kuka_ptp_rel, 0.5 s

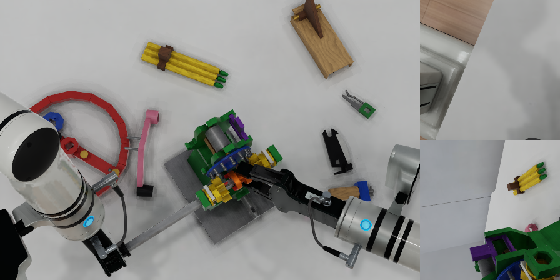R joints 22 100 -160 -57 31 -41 107, 340 -7 101, 53 82 -22, -22 -12 -97, 27. L joints -41 -97 108 82 -63 -105 -156, 255 181 107, -23 -11 -97, 87 43 -26, 15. Camera 165 64 935, 27 -3 -96, -11 -99 0

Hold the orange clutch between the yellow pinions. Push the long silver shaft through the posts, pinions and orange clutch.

R: GRIP(0.0)
L: PTP_REL {A1 -1.24, A2 -0.69, A3 0.11, A4 -1.29, A5 0.18, A6 0.21, A7 -0.24}
L: GRIP(0.0)
